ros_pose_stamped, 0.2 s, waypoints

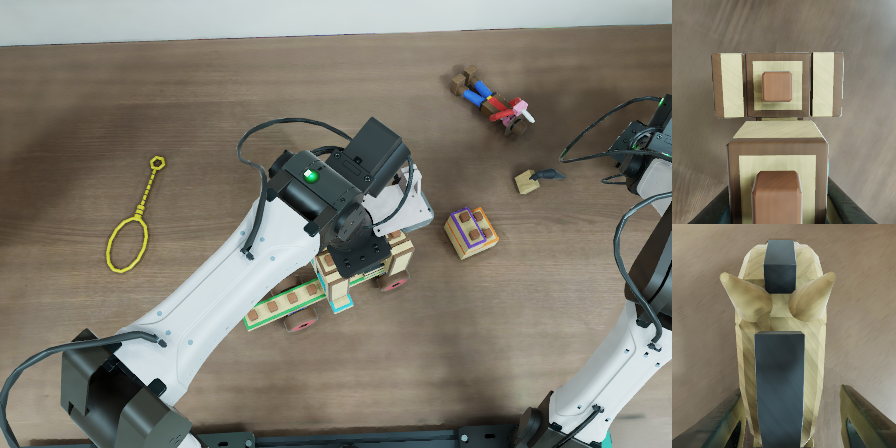R 472 -519 38, 52 -46 -71, -66 -75 0, 42. L 264 -13 193, 10 -25 -96, -93 -38 0, 31. Camera 29 31 896, 35 -1 -94, -3 -100 0
right_pose: {position: {x: 0.4721, y: -0.5194, z: 0.0380}, orientation: {x: 0.865, y: -0.330, z: 0.353, w: 0.134}}
right_gripper: {position: 0.0422}
left_pose: {position: {x: 0.2643, y: -0.0131, z: 0.1926}, orientation: {x: 0.822, y: -0.553, z: 0.112, w: 0.074}}
left_gripper: {position: 0.0312}

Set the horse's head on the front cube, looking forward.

right_pose: {position: {x: 0.4773, y: -0.5203, z: 0.0397}, orientation: {x: 0.867, y: -0.317, z: 0.361, w: 0.131}}
right_gripper: {position: 0.0425}
left_pose: {position: {x: 0.2643, y: -0.0131, z: 0.1928}, orientation: {x: 0.822, y: -0.553, z: 0.113, w: 0.074}}
left_gripper: {position: 0.0000}
